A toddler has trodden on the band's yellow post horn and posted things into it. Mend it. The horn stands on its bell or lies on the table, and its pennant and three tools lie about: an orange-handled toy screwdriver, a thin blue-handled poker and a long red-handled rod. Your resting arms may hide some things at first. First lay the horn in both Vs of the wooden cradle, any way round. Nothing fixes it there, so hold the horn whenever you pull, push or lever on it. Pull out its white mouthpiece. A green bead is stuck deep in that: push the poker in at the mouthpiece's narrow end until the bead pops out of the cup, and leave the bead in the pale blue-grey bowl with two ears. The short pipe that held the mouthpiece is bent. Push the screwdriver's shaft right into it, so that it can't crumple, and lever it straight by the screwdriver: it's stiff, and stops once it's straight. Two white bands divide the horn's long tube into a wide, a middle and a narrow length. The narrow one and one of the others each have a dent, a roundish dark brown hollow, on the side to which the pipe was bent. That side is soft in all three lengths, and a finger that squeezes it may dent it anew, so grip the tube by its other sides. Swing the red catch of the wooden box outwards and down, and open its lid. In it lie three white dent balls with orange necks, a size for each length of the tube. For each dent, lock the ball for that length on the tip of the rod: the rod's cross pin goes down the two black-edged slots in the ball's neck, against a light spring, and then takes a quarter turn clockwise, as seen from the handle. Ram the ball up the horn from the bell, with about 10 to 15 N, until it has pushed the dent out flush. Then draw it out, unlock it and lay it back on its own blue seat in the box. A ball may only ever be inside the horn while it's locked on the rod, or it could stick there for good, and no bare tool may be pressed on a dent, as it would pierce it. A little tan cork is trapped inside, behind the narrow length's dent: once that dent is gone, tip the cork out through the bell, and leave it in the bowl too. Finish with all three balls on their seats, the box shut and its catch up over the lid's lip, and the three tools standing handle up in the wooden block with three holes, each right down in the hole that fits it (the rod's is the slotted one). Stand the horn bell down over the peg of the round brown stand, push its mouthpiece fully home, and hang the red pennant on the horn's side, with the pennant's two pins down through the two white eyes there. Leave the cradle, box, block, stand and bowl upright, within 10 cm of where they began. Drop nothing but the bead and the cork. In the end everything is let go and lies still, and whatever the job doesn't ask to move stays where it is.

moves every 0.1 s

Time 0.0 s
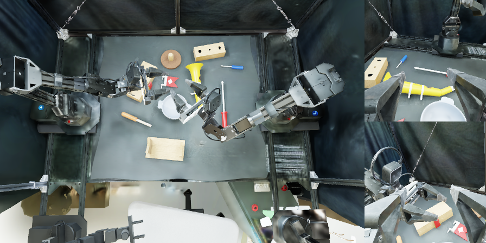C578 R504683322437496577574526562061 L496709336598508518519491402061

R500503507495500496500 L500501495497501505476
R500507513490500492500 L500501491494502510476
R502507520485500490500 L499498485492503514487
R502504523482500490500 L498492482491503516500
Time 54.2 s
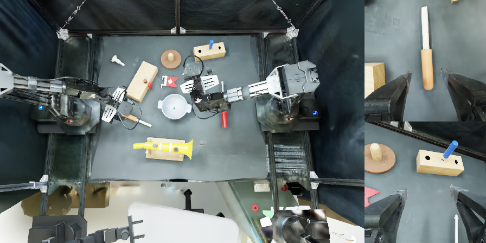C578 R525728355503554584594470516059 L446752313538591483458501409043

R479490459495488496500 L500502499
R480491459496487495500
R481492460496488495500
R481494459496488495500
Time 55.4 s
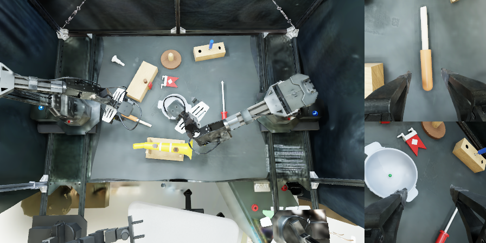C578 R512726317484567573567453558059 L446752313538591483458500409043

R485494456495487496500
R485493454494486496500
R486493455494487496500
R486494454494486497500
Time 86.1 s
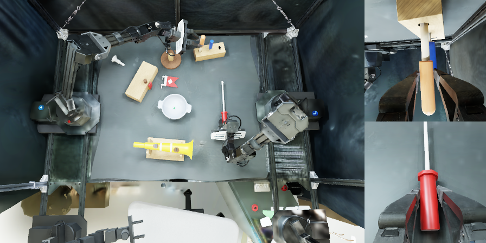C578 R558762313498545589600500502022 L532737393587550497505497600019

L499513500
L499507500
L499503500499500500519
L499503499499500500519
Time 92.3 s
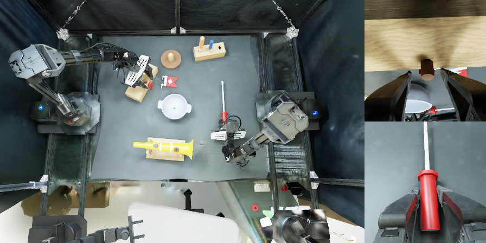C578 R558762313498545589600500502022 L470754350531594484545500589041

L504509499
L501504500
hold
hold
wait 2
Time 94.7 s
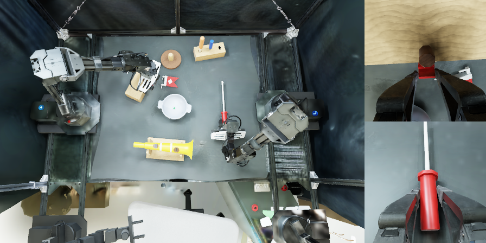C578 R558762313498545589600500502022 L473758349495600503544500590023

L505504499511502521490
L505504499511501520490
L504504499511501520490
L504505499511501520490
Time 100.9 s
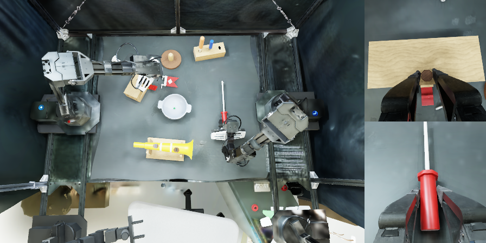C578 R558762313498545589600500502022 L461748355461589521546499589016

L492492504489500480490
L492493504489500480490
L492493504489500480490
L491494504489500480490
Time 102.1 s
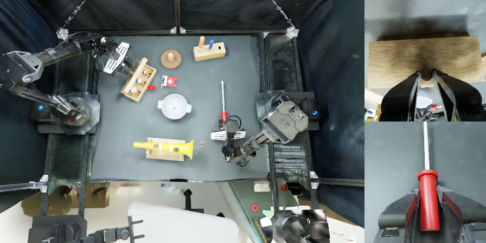C578 R558762313498545589600500502022 L450743360530594486548498588016

L493501505488498479490
L493502505488498479490
L494504506487498479490
L493506506487498480490
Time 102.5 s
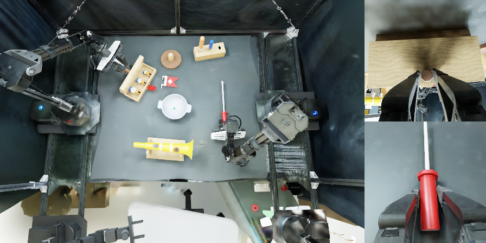C578 R558762313498545589600500502022 L446743362554580473548497588016

L494506506487498479490
L494507505487498479490
L494507505487498479490
L496507504488498482490
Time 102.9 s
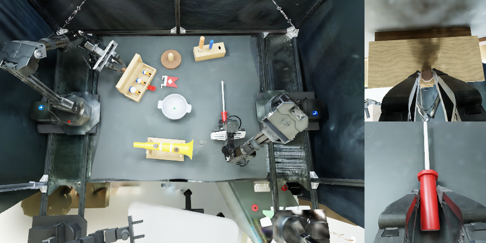C578 R558762313498545589600500502022 L442744364571561464547498588016

L497506504490499484490
L500504502494499490490
L502502502496499495490
L504501501498499497490
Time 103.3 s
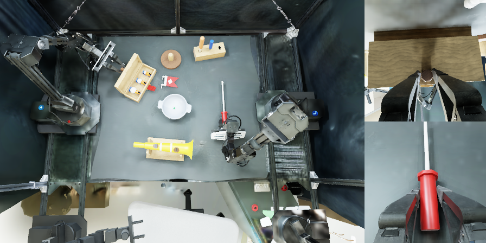C578 R558762313498545589600500502022 L441745364576552461546498589016

L503501501
L503501501498500498517
L503501501498500498517
L503501501499500499514
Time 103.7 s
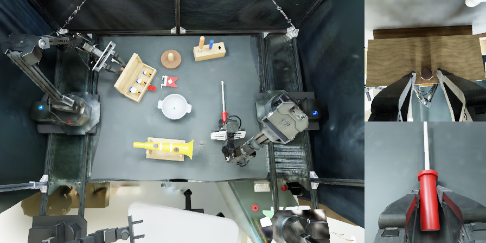C578 R558762313498545589600500502022 L441745364577550461546499589031

L502502502
L500502501
hold
hold
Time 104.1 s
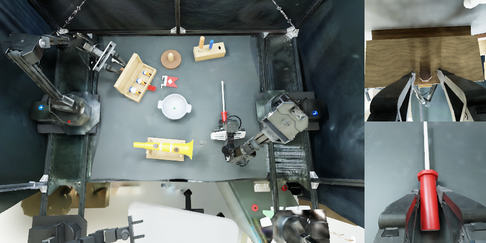C578 R558762313498545589600500502022 L442746365578550461545499589032

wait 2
L496497502
L492495504
L490493505
L490493506
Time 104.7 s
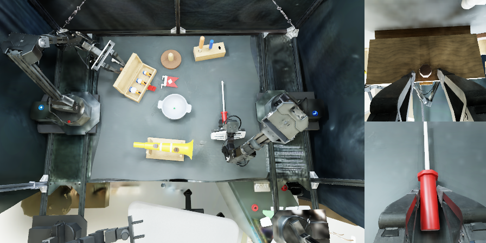C578 R558762313498545589600500502022 L440745365577550460547499588032

L489491506
L487489508
L490492506
L494494505
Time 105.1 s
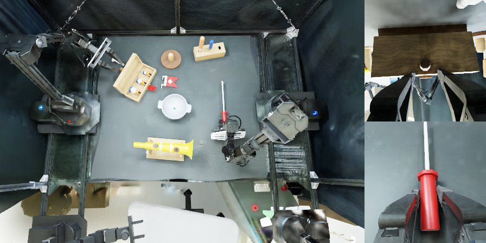C578 R558762313498545589600500502022 L437743367577550460547499588032

L497496502
L498497502
L498497502
L498497502
L499498501
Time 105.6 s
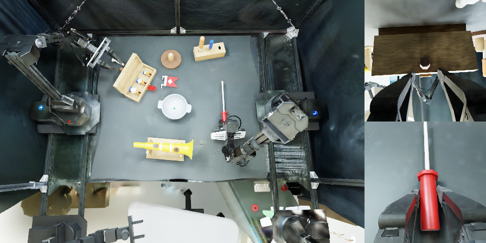C578 R558762313498545589600500502022 L436742367577550460546499589032

hold
hold
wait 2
L503492501502500505500
L506484502504501510500
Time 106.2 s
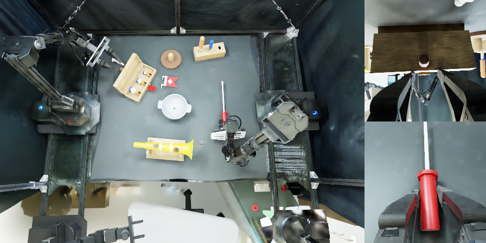C578 R558762313498545589600500502022 L436740368576553462545500589032

L512479497508502514500
L517480493509503517500
L522487485510503518500
L525494479510503518500
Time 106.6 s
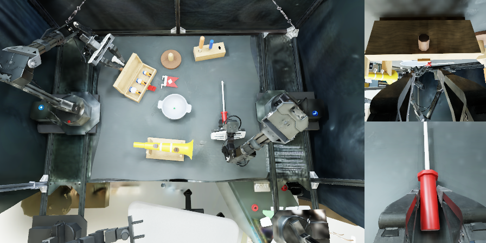C578 R558762313498545589600500502022 L442734365563570466545502589032

L525504474511503518500
L523512469510503518500
L518520470511501518500
L514524472511501518500
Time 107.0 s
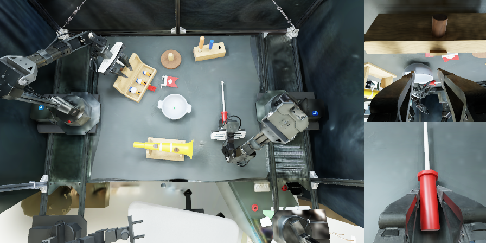C578 R558762313498545589600500502022 L449736356548584474545502589032

L510525475510501515500
L506523479508502512500
L504520483506502509500
L502518487505502507500
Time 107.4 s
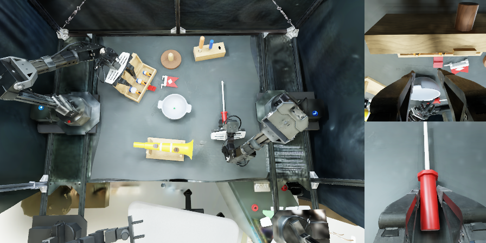C578 R558762313498545589600500502022 L453743348534593484544500590032

L502516489504502506500
L500513492502502505500
L500512493502502505500
L499512493502502505500
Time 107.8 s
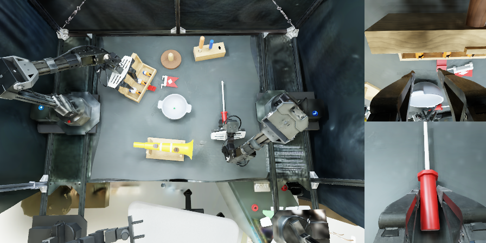C578 R558762313498545589600500502022 L454745346530594486544499590032

L500512492502502505500
L500513493502502505500
L499513493501502505500
L499512494501502505500
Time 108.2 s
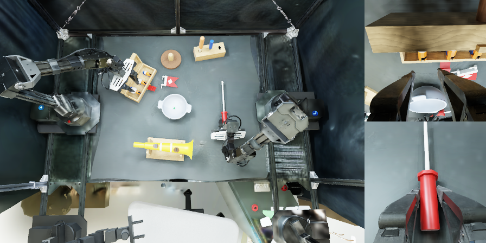C578 R558762313498545589600500502022 L454748344526596488544499590032

L499509495501502504500
L499507497501502502500
L499506499
L498506499
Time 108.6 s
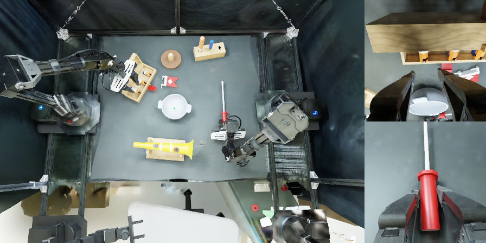C578 R558762313498545589600500502021 L455749343525596489544499590032

L498505498
L498505499
L499505498
L499503499
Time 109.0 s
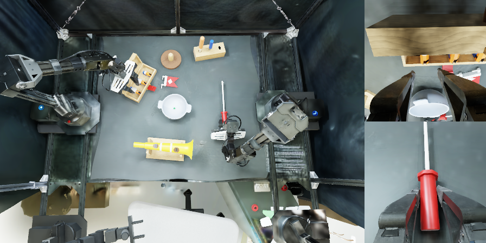C578 R558762313498545589600500502021 L454750343524596489545499590032

hold
hold
hold
R500493500 L501508499
R500487500 L501515498
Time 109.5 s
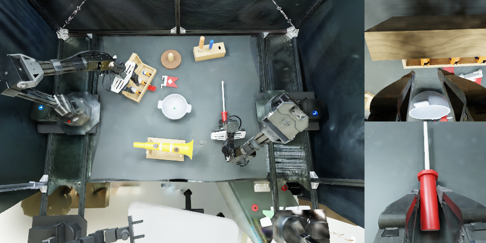C578 R558762313499545589600500502021 L454752343523597489545499589032

R499473499501500499490 L501518498
R499463497502499498490 L502518498
R499467493507496494490 L502514499
R499475488511494489490 L502510499
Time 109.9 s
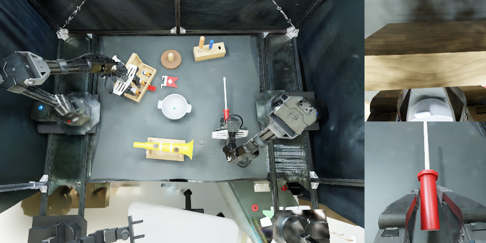C578 R559753313500540591600493503021 L455757342523597489546499589032

R498482483513492487490 L502508499
R497485481513491486490 L502508499
R497485481514490485490 L503507499
R497485481514491485490 L502508499
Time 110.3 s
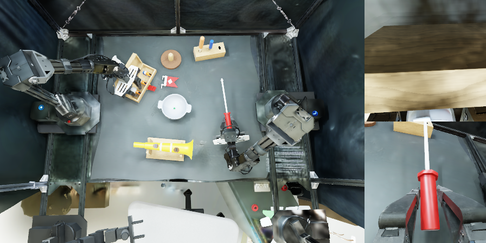C578 R559748308497525597596473510021 L455760342523597489546499589032

R497485481514491486490 L501505499
R497486480514491486490 L500502499
R497486480514491486490
R497486480514490487490
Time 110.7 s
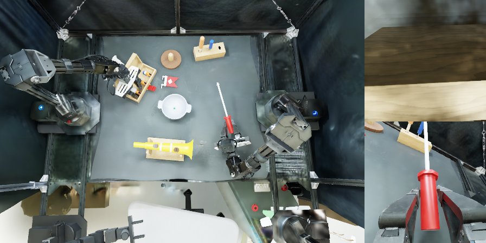C578 R559744303492510599587452512021 L456761342523597489545499589032

R498486481513490487490
R498486480513491486490
R498485480513491486490 L500500500500500500469
R497485480514491487490 L500500500500500500469
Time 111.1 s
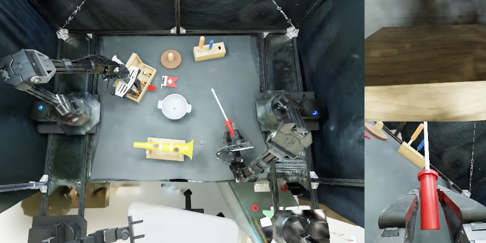C578 R559739298482496598575434511022 L456761342524597489545499589016

R498486480514490487490 L500500500500500500482
R498486479514490486490 L500500501500500500487
R498486479513490486490 L500497501500500500487
R499485480513490487490 L500494501500500500487
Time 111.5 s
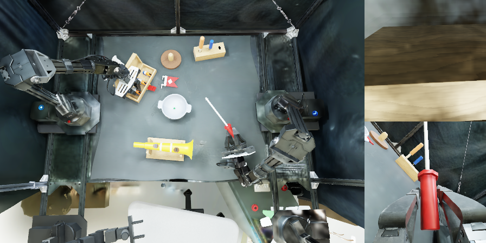C578 R558735292470485594559420506022 L455761342523597489546499589014

R499486481514491487490 L501484501
R500486481514490486490 L503474502
R500486481514490486490 L515469496500500494490
R500486481513490487490 L526468491500501489490
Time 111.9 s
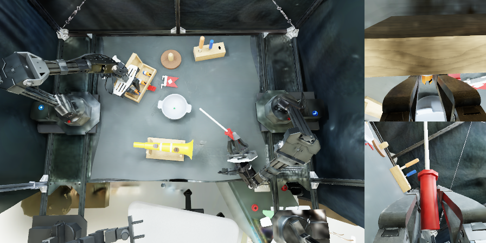C578 R558732287457476587542410496022 L456755340525596487546500589014

R500489487509493492490 L523477492500501490490
R501489488507494493490 L526481488500500488490
R501488488508494492490 L532483486500500485490
R501487487507493492490 L534484484500500484490
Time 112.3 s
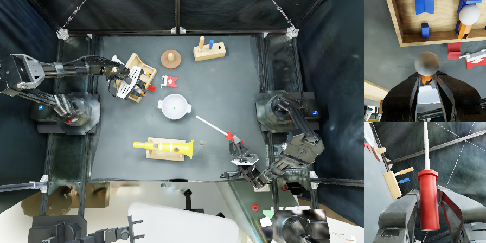C578 R558730284449472581531406487022 L465749336538591487547493588014

R501487486508493492490 L534485481500499484490
R500487485508492491490 L533484479500498483490
R501488487507493492490 L531484481500498484490
R501487486507493492490 L531484480500497485490
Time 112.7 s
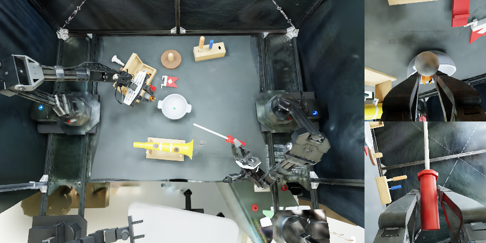C578 R558727280440470575520405478022 L476745328555583487544485588014

R501487486508493491490 L532484479500496484490
R501488486507493492490 L530486479501496485490
R501488486507492492490 L531491479503494487490
R500488486507492491490 L532495477505491488490
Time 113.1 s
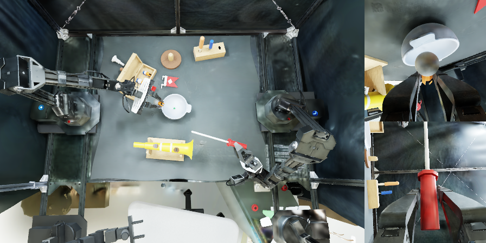C578 R558724276432470567510406468022 L487741320569572492537475589014

R501488487507493491490 L530496477505491490490
R501488486507493491490 L532494477507489492490
R501488486507493490490 L535491479509487492490
R501489487506493491490 L533490480509489493490
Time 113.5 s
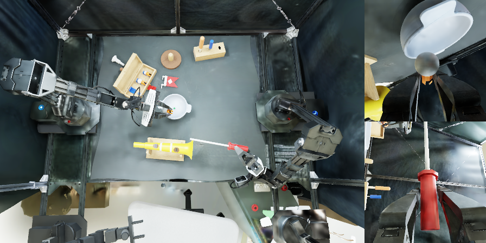C578 R558722273424473560499409458022 L497741312574567507524464590014

R501490488505493493490 L530486476508489496490
R501491489504494495490 L528482475508488499490
R501491490504495495490 L526480472507487500490
R501493493502496497490 L521479466505487502490
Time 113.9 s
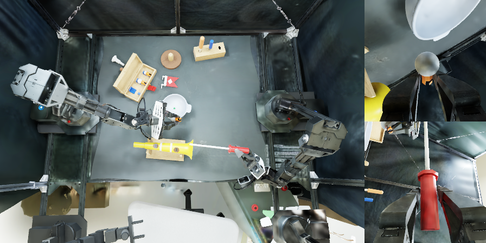C578 R558720270420476554494412452022 L505737303572566524513454588014

R502494495500497499490 L517478465505487505490
R502495496 L514477466505488506490
R502495496 L510476465504489509490
R502495496 L507475464503490511490
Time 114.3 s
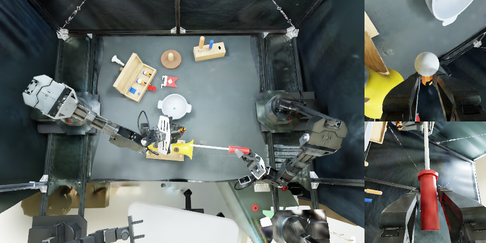C578 R558720270419476554493413452022 L509732291560571538507448585014

R502496496 L506476471502492509490
R501497497 L504476473500493509490
R501498498 L503476477499494508490
L503476478499494507490
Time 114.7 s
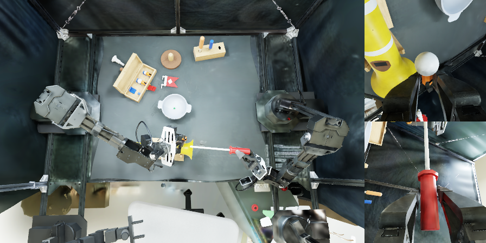C578 R558719269418476553495412452022 L509728282546577544507448585014

L502478481499496506490
L502482487499497503490
L502482490499498502490
L502482491498498501490
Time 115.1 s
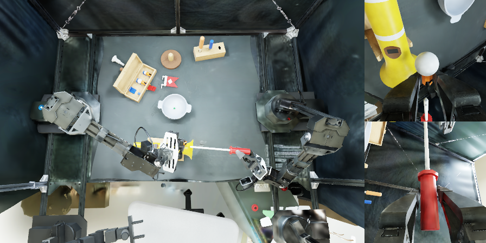C578 R558719269418476552495412452022 L508725277538580546508448585014

L501482491498499501490
L501483492498499501490
L501484491498499501490
L501484491498499501490
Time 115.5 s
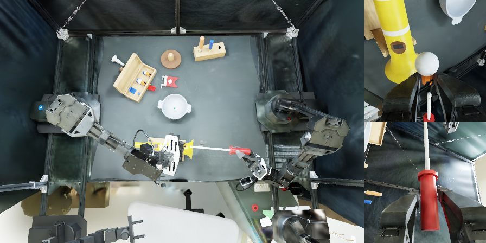C578 R558719269418476553495412452022 L508724275533583545509449586014

L501484491498500501490
L502486495
L503487497
L504487499499500497490
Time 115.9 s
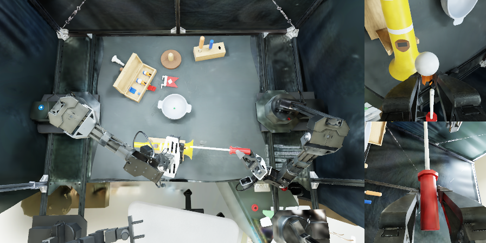C578 R558719269418476553495412452022 L507723273531584545510450586014

L503488500
L503487500499500497490
L503487500499500497490
L503489500
L502491500
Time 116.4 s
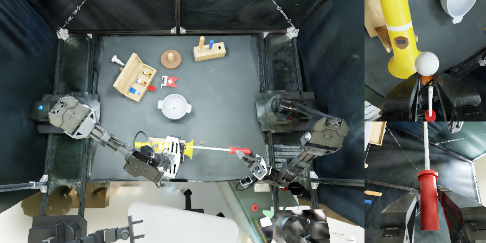C578 R558719269418476553495412452022 L508722273532583545509450586014

L501492500
L500494500
L500495500
L500497499
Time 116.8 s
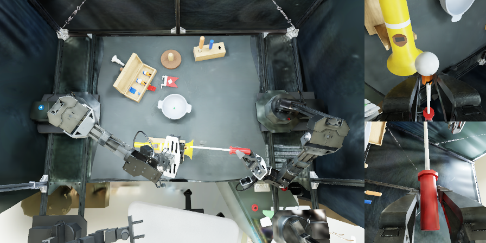C578 R558719269418476553495412452022 L508720273533583544509450586014

hold
hold
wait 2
R498496499499501499490
R496494497497502497490
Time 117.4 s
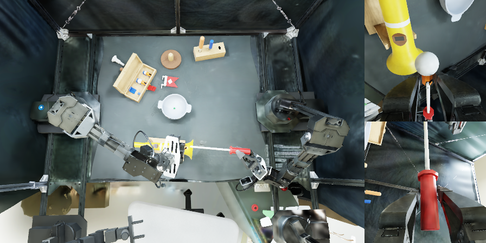C578 R558718269418477553494413452022 L508720273533583544509450586014

R494491495495503496490
R493490494494503496490
R492491495494504496490
R492491495494504496490
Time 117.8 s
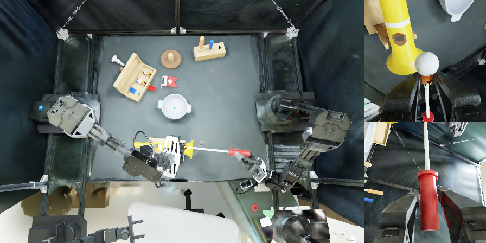C578 R556715267419483556488411456022 L508720273533583544509450586014

R494493497495503498490
R496496498497502499490
R498498499
R498499499
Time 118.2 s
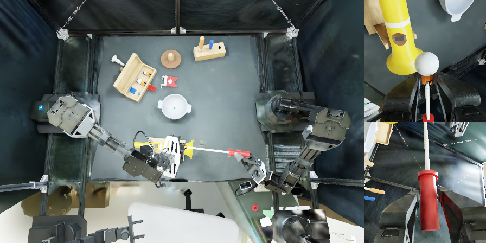C578 R556714267419485557486411457022 L508720273533583544509450586014

R498499499
R498499499
hold
hold
